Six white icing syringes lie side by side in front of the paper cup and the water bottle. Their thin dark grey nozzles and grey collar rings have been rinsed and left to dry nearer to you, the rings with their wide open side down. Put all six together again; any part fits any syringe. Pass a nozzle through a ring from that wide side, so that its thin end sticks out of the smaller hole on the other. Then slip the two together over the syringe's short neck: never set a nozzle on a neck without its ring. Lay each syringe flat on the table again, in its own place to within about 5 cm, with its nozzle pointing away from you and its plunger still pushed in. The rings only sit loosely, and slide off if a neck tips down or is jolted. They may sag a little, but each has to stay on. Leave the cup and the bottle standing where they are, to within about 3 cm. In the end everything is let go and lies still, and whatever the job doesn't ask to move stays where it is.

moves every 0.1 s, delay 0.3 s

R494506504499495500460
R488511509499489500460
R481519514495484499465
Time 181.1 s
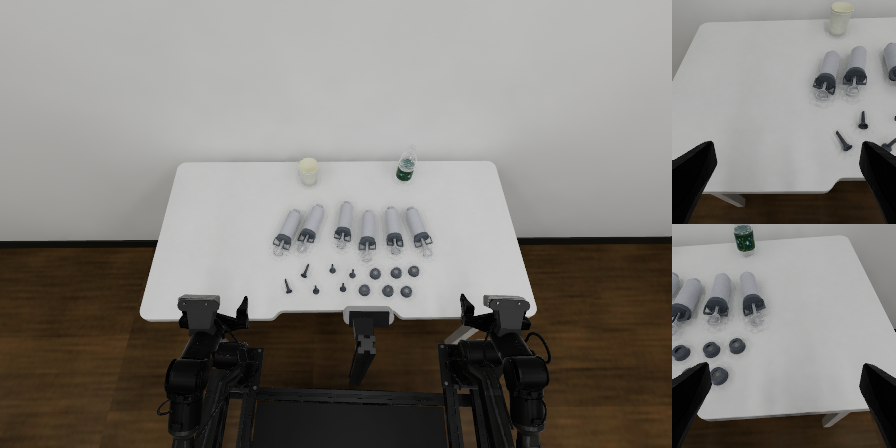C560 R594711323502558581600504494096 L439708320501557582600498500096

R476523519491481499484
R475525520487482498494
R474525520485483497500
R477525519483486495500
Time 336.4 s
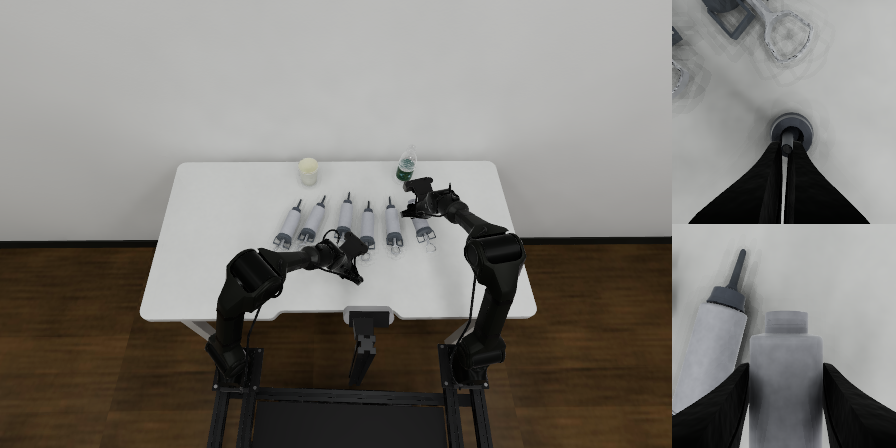C560 R567748406491590542596496528043 L514760359524595519569497427005

R480476495516489501490 L497466502499497497496
R480477495515490502490 L493464503498495494496
R478477493516490502490 L492461504497493492496
R477476493516490502490 L490458507497493490496
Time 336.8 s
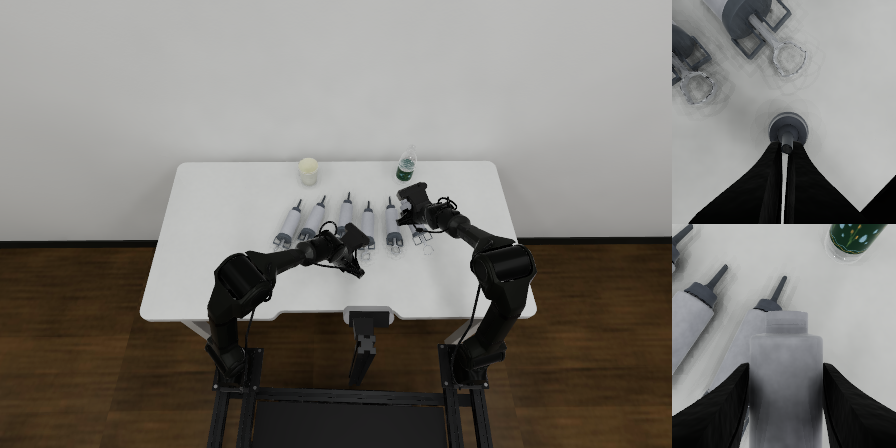C560 R561742403484581556591491539043 L515748360525595520569497428005

R477476492516490503490 L490457507497493489496
R478476492516489503490 L490458507496493489496
R477476492516489504490 L490458507497493488496
R476476491516488505490 L490457507497494488496
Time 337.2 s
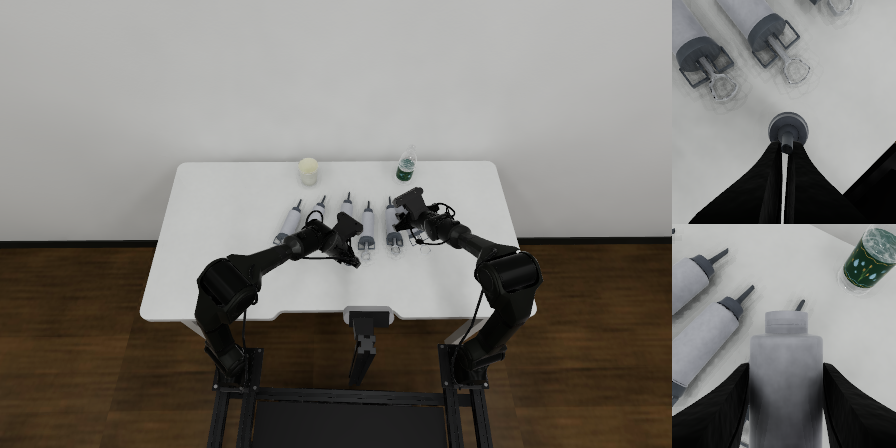C560 R556737400477572565587486547043 L512735362533593519574488434005

R476477491516488505490 L491458506498495488496
R475477490516488505490 L491457507498495487496
R475477489516488505490 L491457508499496487496
R476477489516489505490 L492459508499496487496
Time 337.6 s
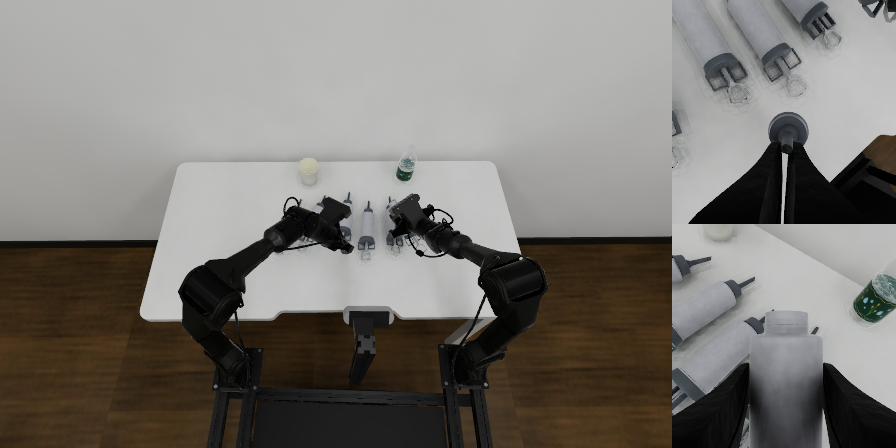C560 R550733396467561572582481554043 L508721365543588520577476441005

R474477488516488506490 L494458510500497488496
R472477487517487507490 L497458512500498488496
R475479489515488506490 L499464511500499490496
R473480487516487507490 L507471516501499492496
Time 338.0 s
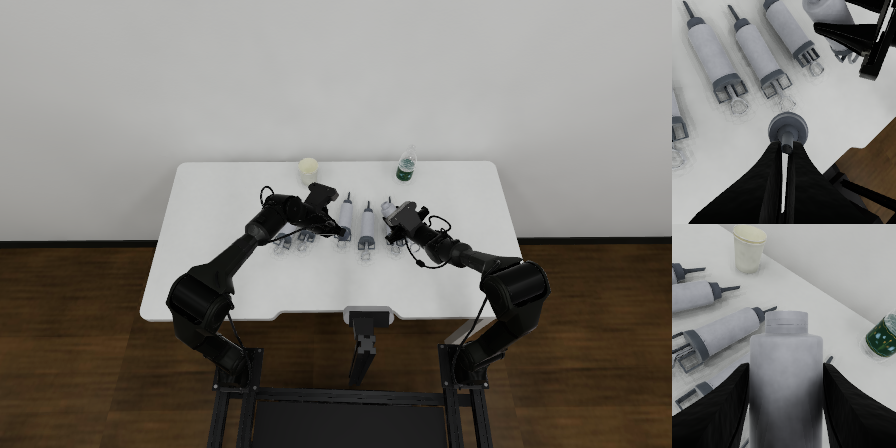C560 R544729393456549575576477560043 L505708369554582522576464446005

R472482485515487508490 L513479520500500495496
R475486486513488507490 L514488519
R477488487511489507490 L513499514
R479490488510490506490 L512506509
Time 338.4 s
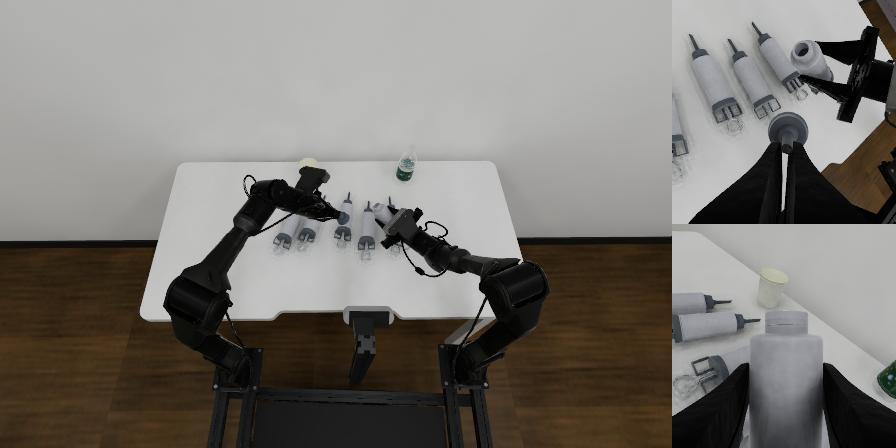C560 R537724389443533575570473566043 L506696375561575525573458447005

R480491489509491506490 L512507506
R482492490508492505490 L511507505
R485493492506494504490 L509506504
R487494493506494504490 L507507503
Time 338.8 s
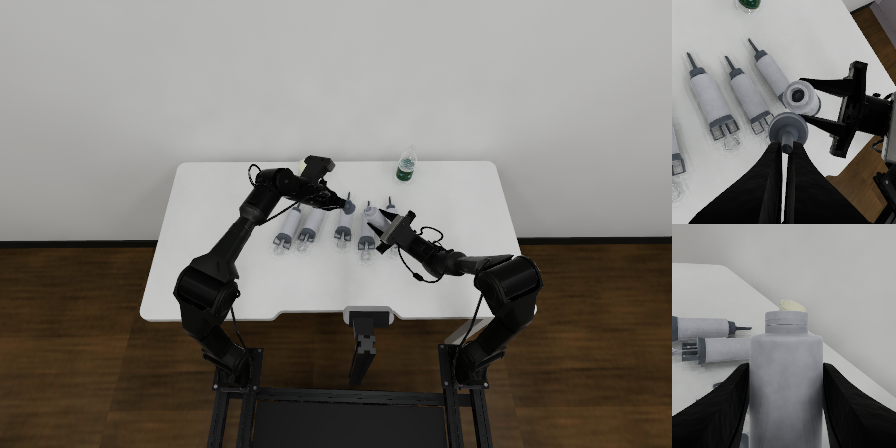C560 R531722385433522571565471570043 L509695379562575524573457447005

R488494493505495504490 L507508501
R488494493505494504490 L507509501
R488494492505495504490 L508510501
R489495493504495504490 L507511502
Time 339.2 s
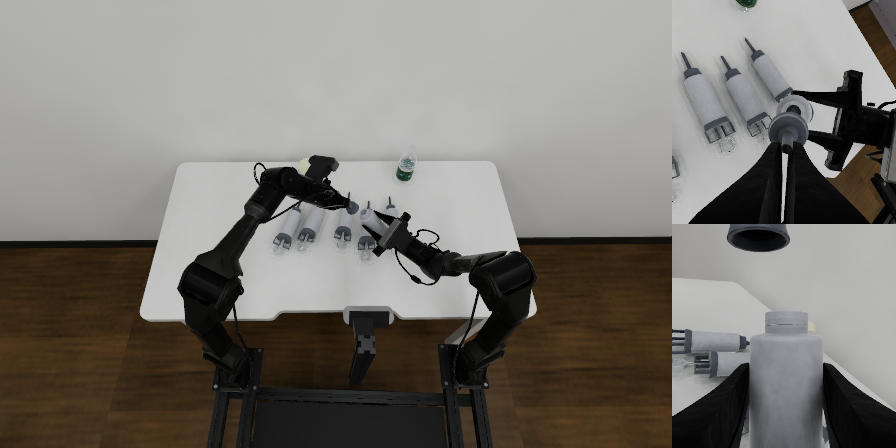C560 R527721383429516568563471572043 L511696379562575523573456447005

R492496495503496503490 L505511502
R494496497503498501490 L503510502
R496496498 L502508502
R497496498 L502507502
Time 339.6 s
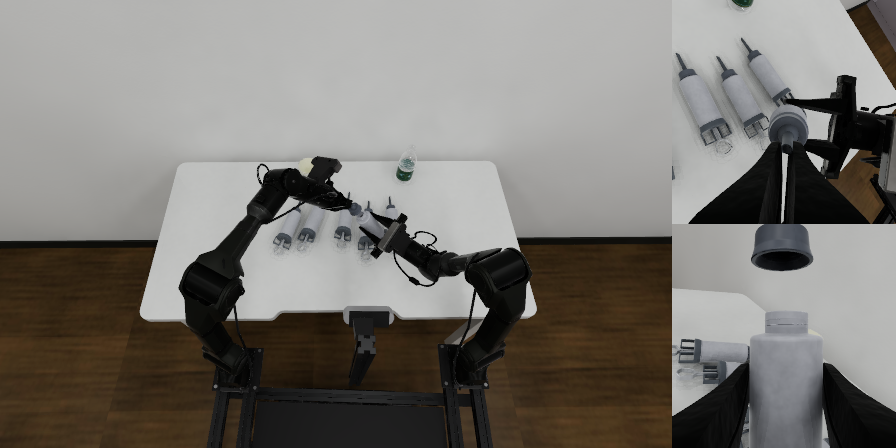C560 R525721382425511566561471574043 L513697379562575523572456447005

R497496498 L502507502
R497496498 L502507502
R498496499 L502506502
R499497500 L501504501
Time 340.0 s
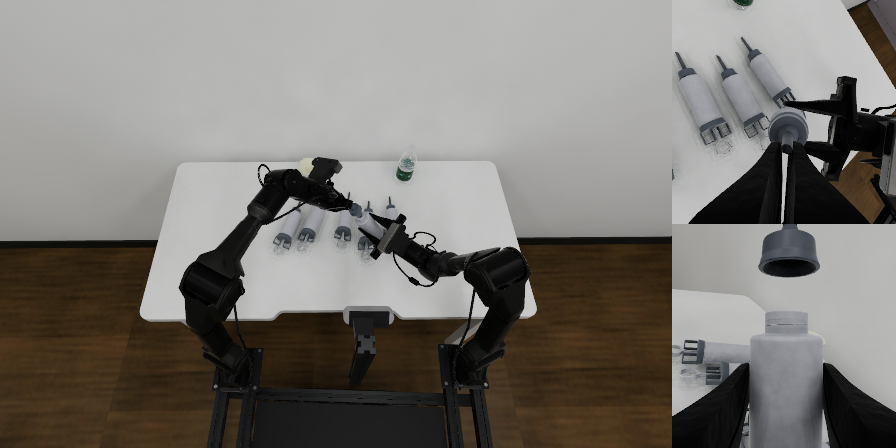C560 R525721381425511565560470574043 L513697379562575523572456447005

R500498501 L501502501
hold
hold
hold
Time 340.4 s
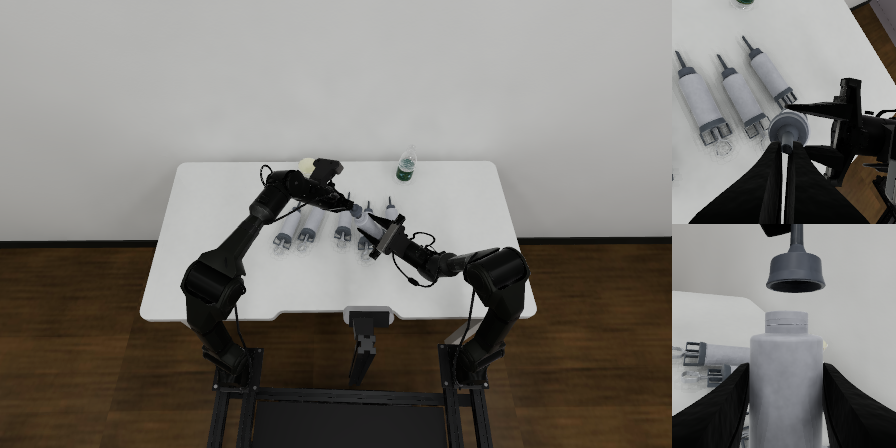C560 R524720381425510565560469574043 L513699379562575523573456447005

hold
L501502497
L501505494
L503507494
L503506496
L504502498
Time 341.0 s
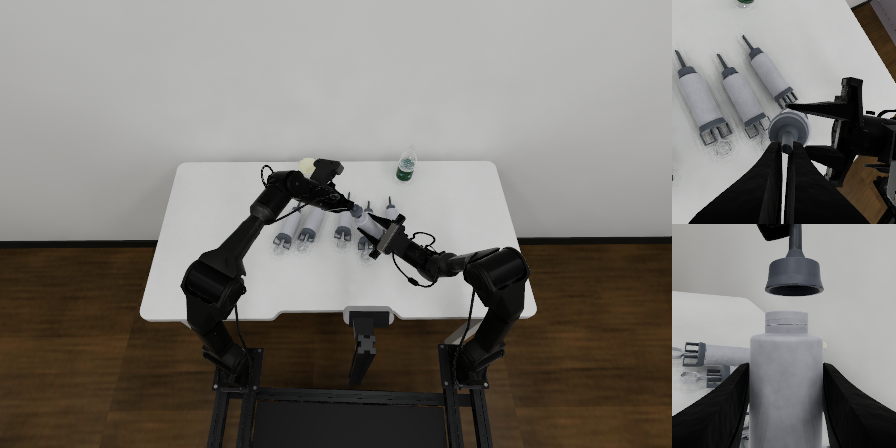C560 R524720381425510565560469574043 L514700379561576523573456448005

L503500499
L503500498
L503501498
L503502498
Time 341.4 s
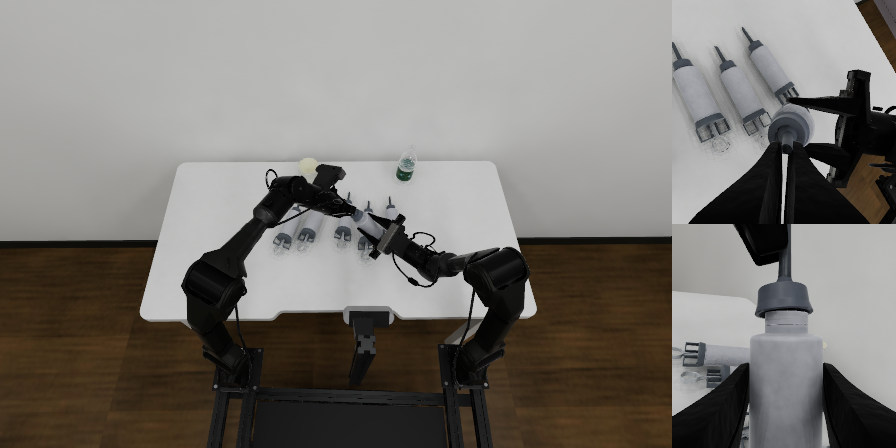C560 R524720381425510565560469574043 L515703378561576523574456448005

L503502498
L504502499
L504503499
L503501499
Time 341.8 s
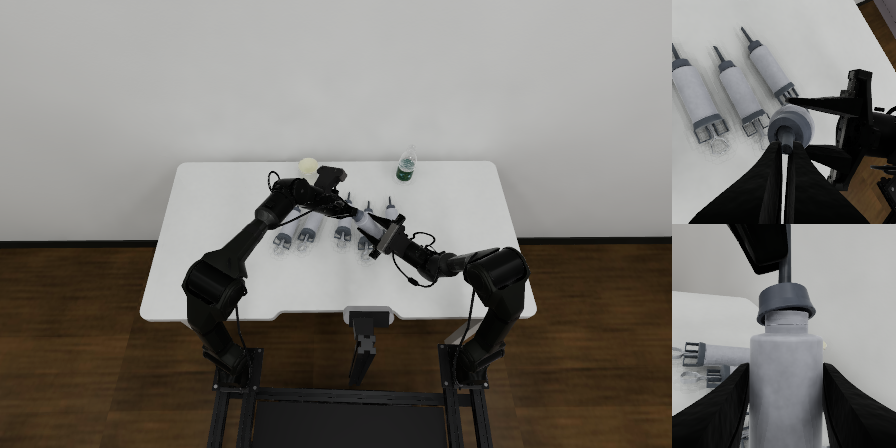C560 R524720381425510565560469574043 L515705378561576523574457448005

L502501499
L502501499
L502501498
L502500498
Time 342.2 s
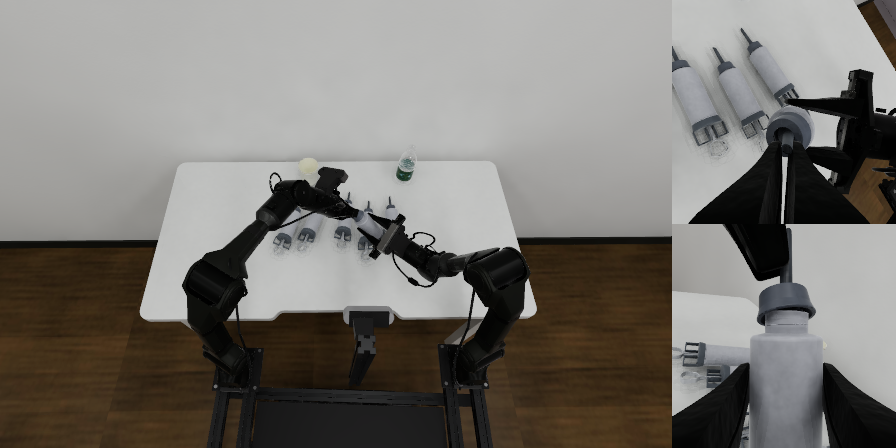C560 R524720381425510565560469574043 L516705378561576524574457448005

L501501498
L501501498
L501501498
hold
L501501498
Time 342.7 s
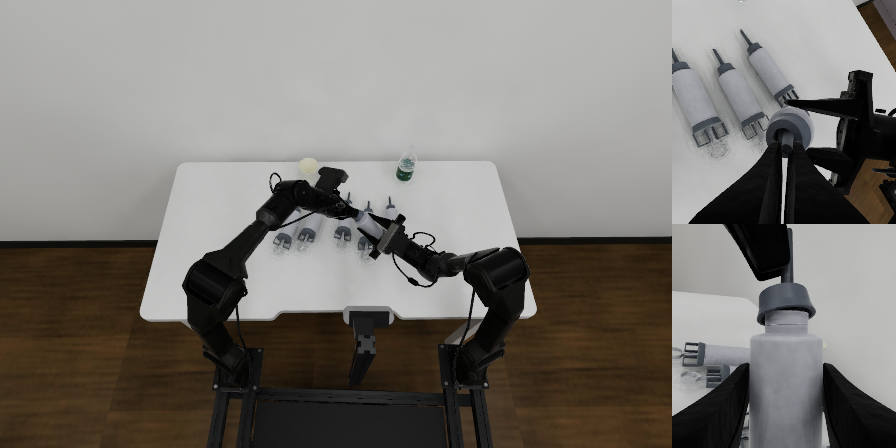C560 R524720381425510565560469574043 L516705378561575524574457447005

hold
hold
hold
L502498499
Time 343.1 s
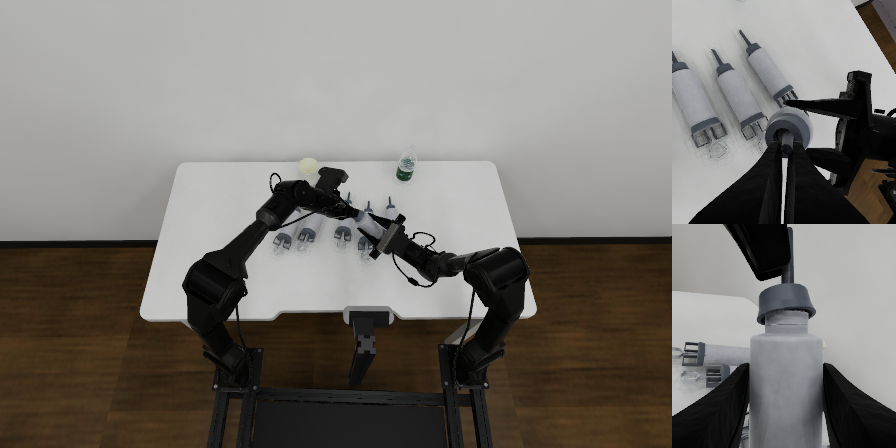C560 R524720381425510565560469574043 L516705378562575524573457448005

L503496498
L504496498
L505495498
L504496498
L502497500
L500499500
L497501500
L497501500
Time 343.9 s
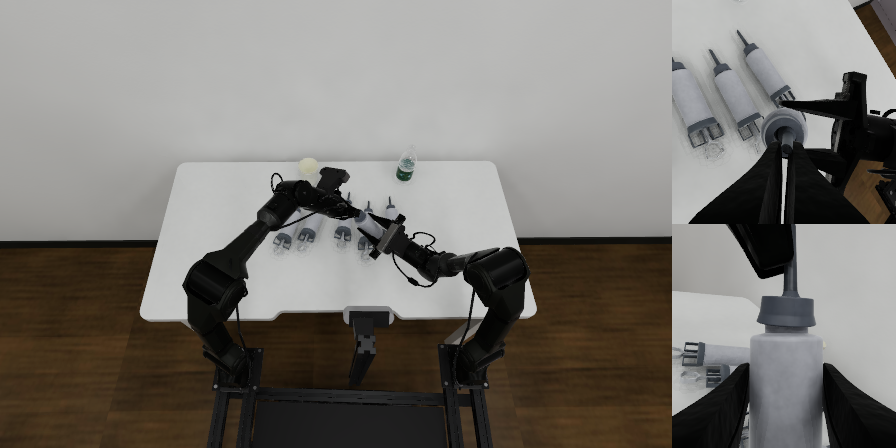C560 R524720381425510565560469574043 L517705378562575524573456448005

L497502501
L497502501
L497502501
L497502501
L497502501
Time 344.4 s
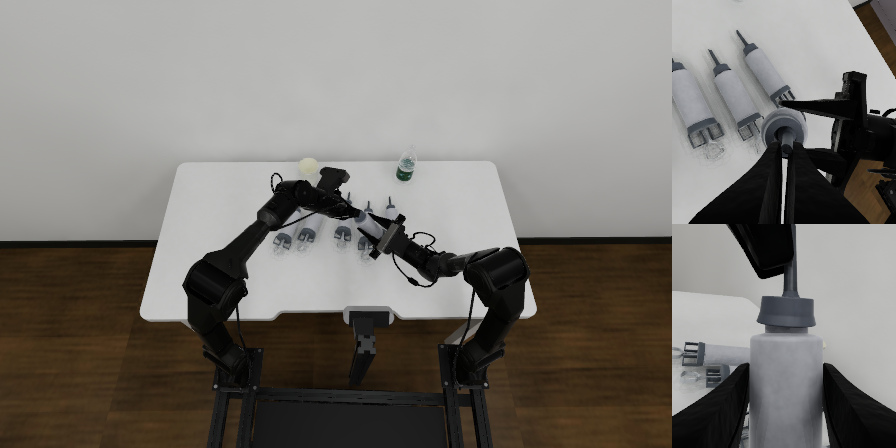C560 R524720381425510565560469574043 L517705378562575524573456448005

L497502500
L498502500
L498501500
hold
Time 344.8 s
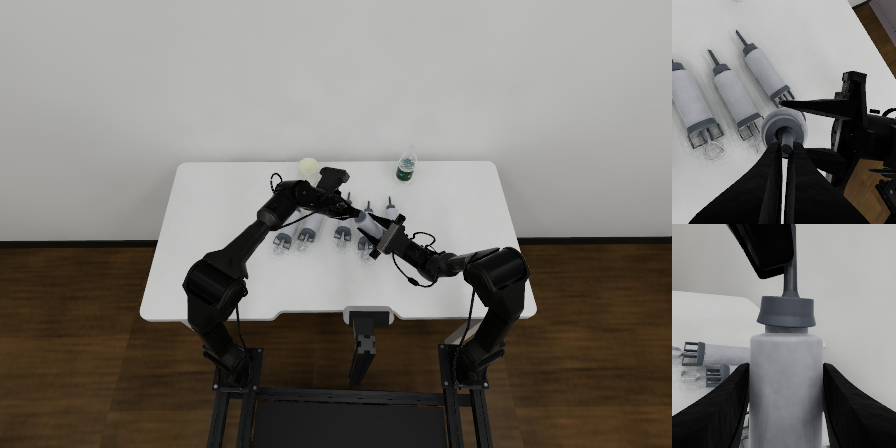C560 R524720381425510565560469574043 L517705378562575523573456447005

hold
hold
L499500500500500500526
L499500500500500500526
